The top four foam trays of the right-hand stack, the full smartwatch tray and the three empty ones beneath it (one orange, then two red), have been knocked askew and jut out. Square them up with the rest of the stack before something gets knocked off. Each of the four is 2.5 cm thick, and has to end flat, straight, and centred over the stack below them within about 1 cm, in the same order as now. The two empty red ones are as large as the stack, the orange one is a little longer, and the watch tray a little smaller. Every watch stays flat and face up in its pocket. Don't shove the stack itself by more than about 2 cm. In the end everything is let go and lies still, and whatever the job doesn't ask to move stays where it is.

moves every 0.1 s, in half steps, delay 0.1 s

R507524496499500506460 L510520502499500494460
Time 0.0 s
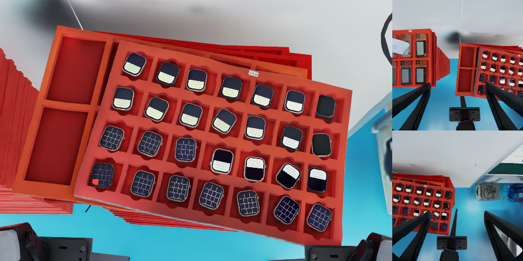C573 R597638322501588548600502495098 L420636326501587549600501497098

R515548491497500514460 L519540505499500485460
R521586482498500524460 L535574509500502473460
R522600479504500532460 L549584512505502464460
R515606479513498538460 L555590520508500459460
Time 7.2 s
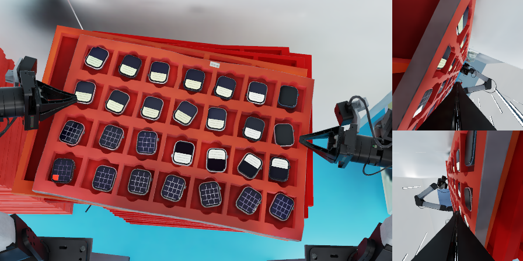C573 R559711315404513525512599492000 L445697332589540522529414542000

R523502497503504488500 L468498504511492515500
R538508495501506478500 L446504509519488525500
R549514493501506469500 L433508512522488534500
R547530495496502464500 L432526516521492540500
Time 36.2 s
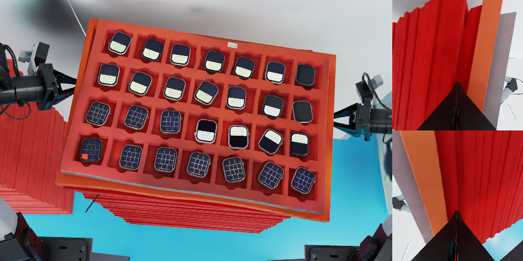C573 R580736334410539520537592489000 L442723351581550529548414514000

R452482494494494515500 L555490462484512480500
R436470493490496524500 L577482445479516470500
R423452494486498534500 L596466437477520459500
R411436495483502543500 L612450431474524448500
R422420499478510548500 L602434437476520440500
R433406504474518555500 L590416442480516431500
R437398511473520559500 L590406446481514425500
R439390514472524563500 L587394449483514420500
R426394523480520563500 L582394452485512420500
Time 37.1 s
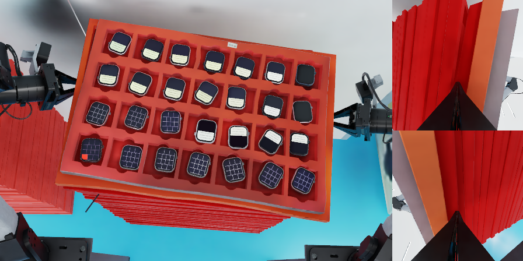C573 R580736334410538520537592489000 L442723351582550529547413515000

R416402533492516560500 L577398453486512422500
R412412540498514559500 L575404457485512426500
R409420542500512558500 L572408458486510431500
R414424532496514557500 L578410457486512433500
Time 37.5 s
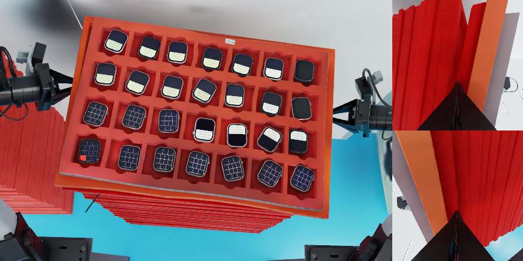C573 R579734336409535521534594491000 L441721351584545531542411516000

R419426521492514556500 L583412456488514433500
R422426514491512553500 L589412458488516433500
R425426512489512553500 L589412456488516433500
R425426512489512553500 L591412456488516433500
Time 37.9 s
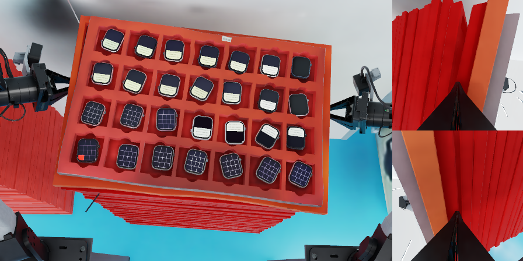C573 R578734338408533523532595493000 L439721351583545532542411517000

R425426512489512553500 L591412456488516433500
R425426512489510553500 L591412456488516433500
R425426512489510553500 L591412456488516433500
R422426526500510551500 L587412455486516433500
R418424540512510550500 L585412455486514433500
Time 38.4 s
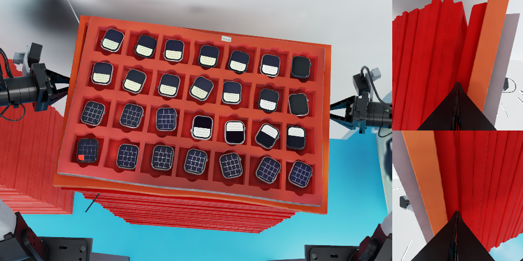C573 R578734338408532523531595493000 L439721351583545532542411517000

R416424547519508550500 L585412455484514432500
R417422552525506549500 L585414455486514433500
R420422542521502548500 L596418454485518435500
R422426534517500547500 L607422452487520437500
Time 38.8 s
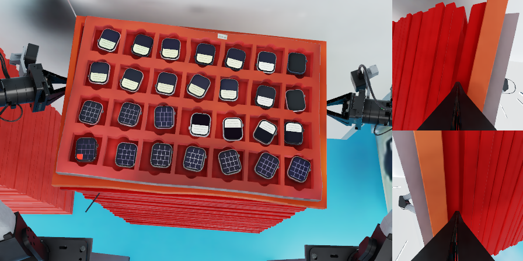C573 R576734342408530526531595501000 L437721351583545533541411518000

R427442521513498540500 L607438450484522447500
R429458511508496533500 L605454450482522454500
R459484508510496517500 L566476467488514474500
R487512509512498501500 L528496486494506490500
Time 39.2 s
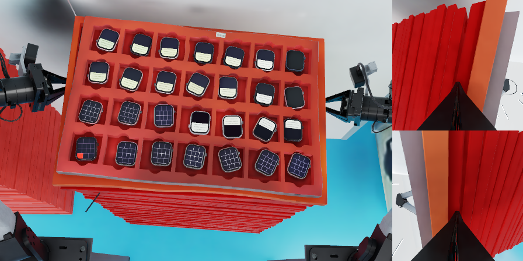C573 R576735343408530526532595505000 L437722351581548533545413519000

R520502511509506498500 L495478497502496492500
R552492515505514497500 L462462505510486494500
R543494517497510495500 L473476510509492496500
R524496520491504494500 L492492515507498498500
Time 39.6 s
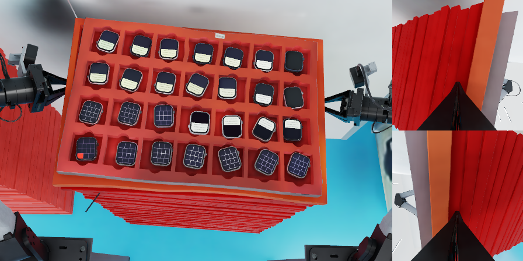C573 R577735343409530527533594505000 L435722351580549535545413519000

R508512525483496494500 L510512519504506499500
R499530522475492492500 L513528522502508500500
R494542515471492493500 L512542517498508500500
R488556499466492496500 L514546510496506501500
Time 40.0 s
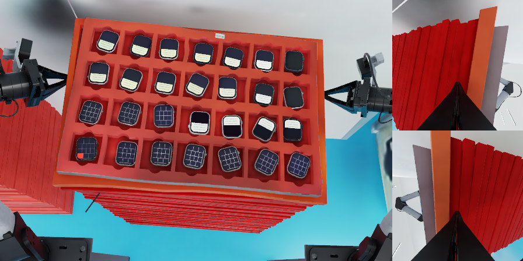C573 R580735350410534526536593501000 L433724355580549536546413516000

R487550486470494497500 L516536502496506501500
R488540489478494497500 L516526500498506501500
R493526488484496496500 L511518499
R498522493490498498500 L507514498
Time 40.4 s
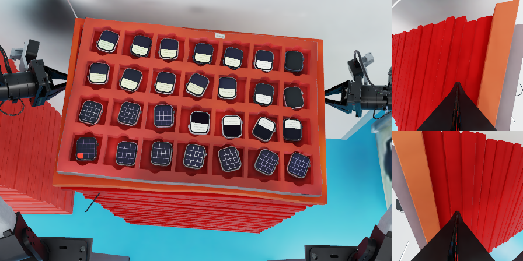C573 R578739349409537520536593492000 L435727356580549534547413516000

R500520492492498498500 L505512495
R502520492494498499500 L505512495
R502520492495498497500 L507512496
R502520492495498497500 L505510495
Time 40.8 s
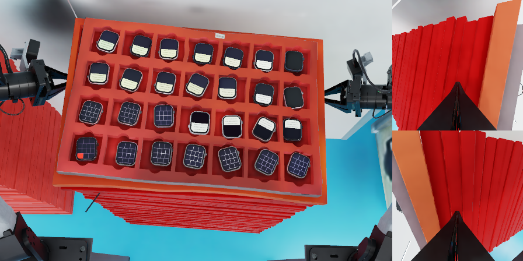C573 R578740349409537519536593491000 L435728356580550533547413516000

R500518492 L505504497
R501512496
R502504500
hold
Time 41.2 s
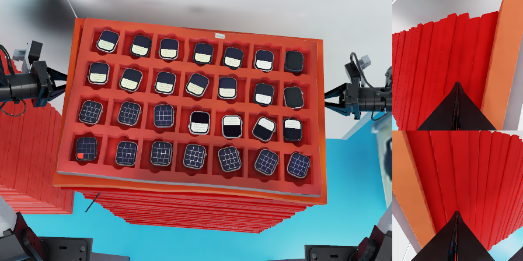C573 R578742348410539518537592489000 L436729356580550533547413516000

hold
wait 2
R496500499 L504500499
R492500500502498500500 L509502498500502500500
R486500499502496500500 L517502496498504500500
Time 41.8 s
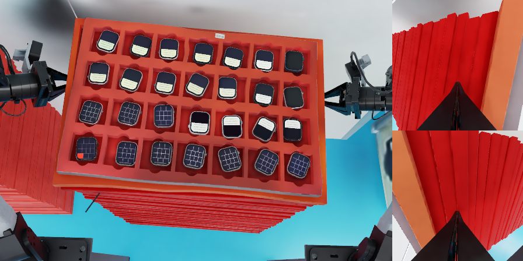C573 R578742349410539518538592489000 L436729356580550532547413515000

R480500499502494500500 L524502494498506500500
R468494496499494506500 L532500485493508494500
R463490493498494510500 L541498477491508487500
R445476491493496519500 L565490462485514478500
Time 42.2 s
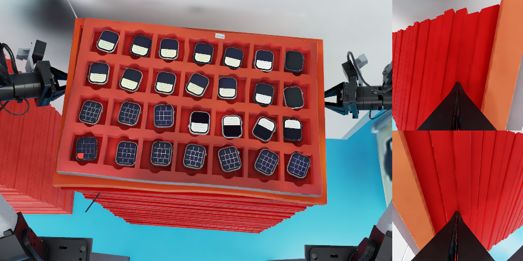C573 R577742348409539516538592489000 L438729356581550531548413515000

R423464487489494528500 L589482448481518469500
R408444488487496538500 L607464442479522458500
R393426490482498547500 L625448436478526447500
R406408496480506555500 L615428444482522438500
R421392501476514562500 L603410451485518428500
R423384504473518568500 L599398456488516423500
R425376504470522571500 L596388460491516418500
R424376506471522569500 L595388464495516420500
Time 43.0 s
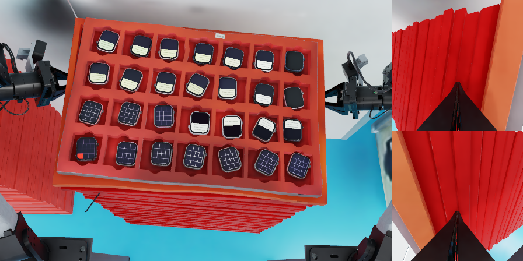C573 R577741348409538516536592487000 L438728356582549531547413514000

R421380510475520568500 L593390467496516423500
R420384509476518564500 L591394467495516427500
R419386511478518563500 L591396467495516429500
R419388511478518563500 L591398467495516429500
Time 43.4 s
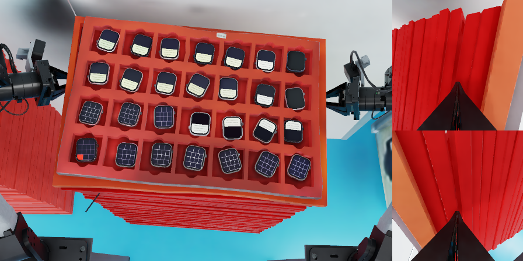C573 R577740348408536517534593485000 L438727356583546532544411514000

R419390511478518563500 L591398467495516429500
R419390511479516561500 L591400467494518431500
R419390511479516561500 L591400467496518431500
R419390511479516561500 L590400469494516431500
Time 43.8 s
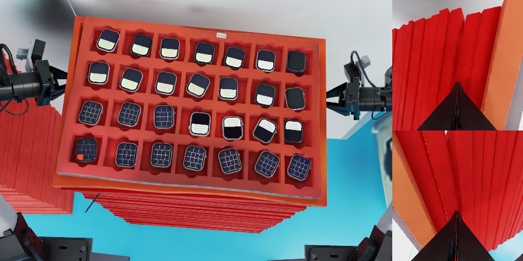C573 R577740348408535517533593485000 L438727356583546531544411514000

R419390511479516561500 L590400469494516431500
R419390511479516561500 L591400467494516431500
R422390516483518560500 L605398476510524434500
R425388521487518561500 L619398486524532438500
R426388523489518561500 L621396493531534440500
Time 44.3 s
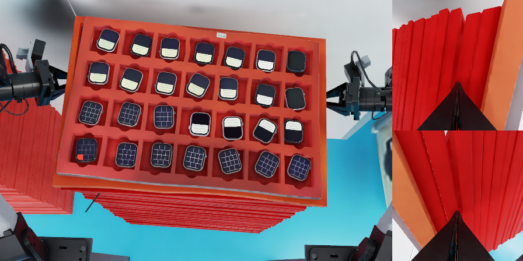C573 R577740348408535517533593485000 L438727356583546532544411513000

R424390523490516559500 L622396497537536443500
R414394522492512556500 L618400488526534443500
R404398522495508554500 L615408475514534444500
R402414515497502547500 L609428467504530450500
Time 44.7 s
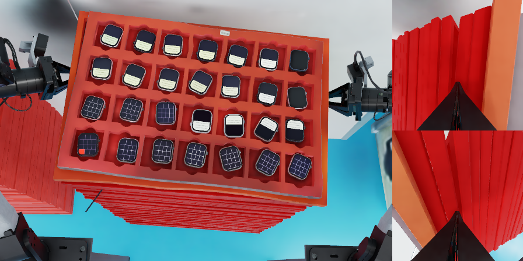C573 R578740348408535519532593484000 L440726359583545534546411504000

R403430509499498539500 L604444464498528456500
R438462508503496521500 L562470480499516477500
R476492506507496504500 L519496497501504494500
R506478508507504504500 L486476507507496498500
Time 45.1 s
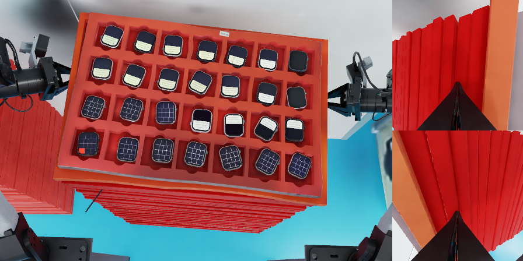C573 R578742348409537519535593486000 L439728359581547534549413504000

R538466511509514504500 L453454517513488497500
R540458506502512500500 L454446518510488502500
R537450499497510497500 L459438517508492508500
R539414501497504487540 L472406514506496518540
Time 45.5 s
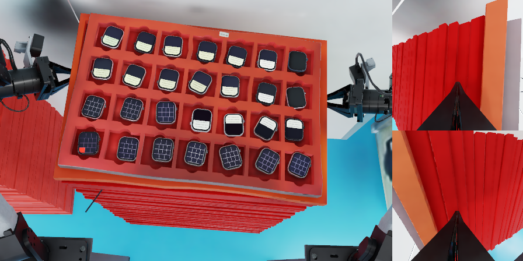C573 R582741347409537521533593483000 L435726361579547538550413504000

R538382505498498475540 L477382509504500528540
R539356508502494466540 L482358508504502536540
R540346506504492460540 L488348505503506540540
R534360496502494459540 L497360497499508539540
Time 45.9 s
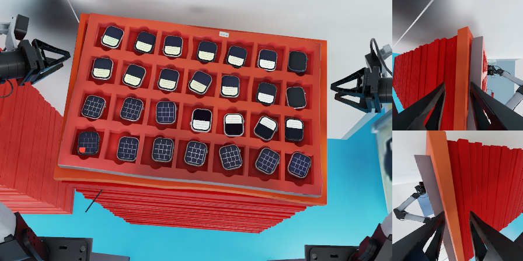C573 R587723349415549520547587485065 L432707364572557540562422500064

R530376489499496461533 L499378487495506538533
R522406485497498468517 L497412479492504531517
R516428485496498474507 L494434476492502525507
R511456488498498483500 L493460480492500515500
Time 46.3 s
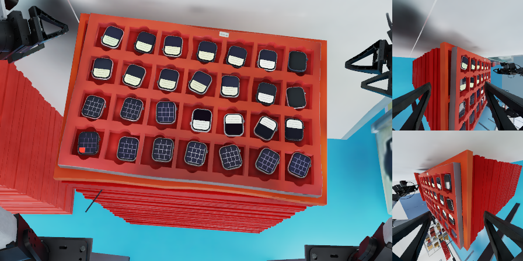C573 R591707348424562518561578486097 L433691364563568537574433498097

R509472496500500490500 L493472486496500509500
R508476502504500493500 L496476491
R507474506508500494500 L497474495
R506474508508500494500 L496472499505500503500
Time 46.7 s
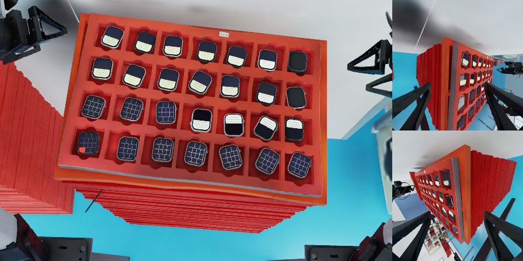C573 R591707347425565516563576484097 L432691362561572533576435501097

R506472510510500494500 L498472501505500503500
R506474510509500496500 L497472503507500504500
R504480507507500498500 L497478503506500501500
R503490505 L500490502
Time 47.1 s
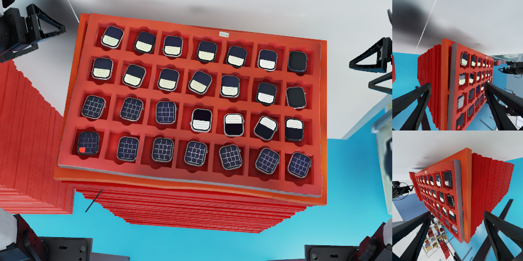C573 R592704348427566517564575486097 L432688362560572535577436500097

hold
hold
hold
hold
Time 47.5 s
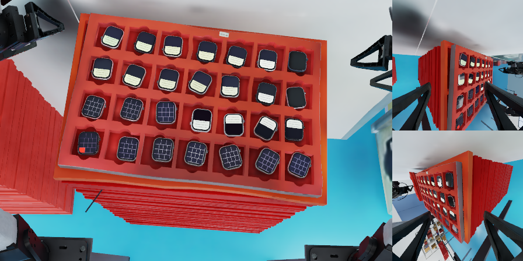C573 R592703348427566518564575486097 L432687362560572535577436499097

hold
hold
hold
hold
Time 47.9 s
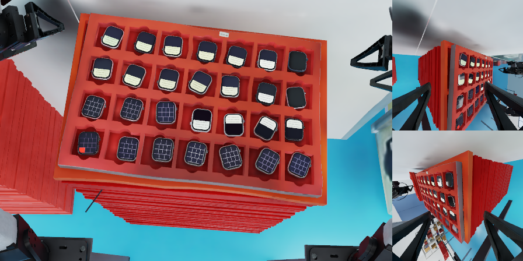C573 R592703348427566518564575486097 L432687362560572535577436499097

hold
hold
hold
hold
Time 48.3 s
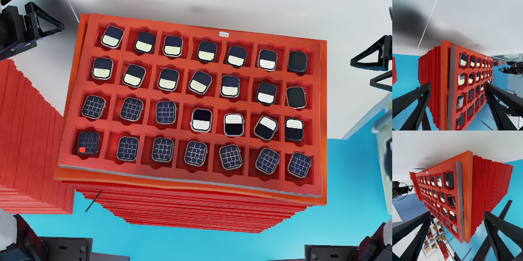C573 R592703348427566518564575486097 L432687362560572535577436499097

hold
hold
hold
hold
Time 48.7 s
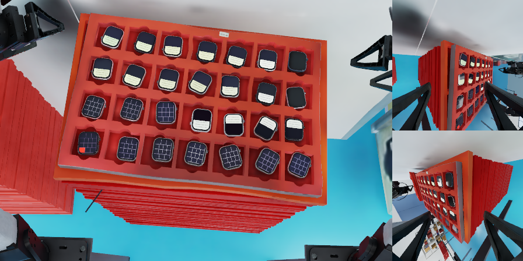C573 R592703348427566518564575486097 L432687362560572535577436499097

done
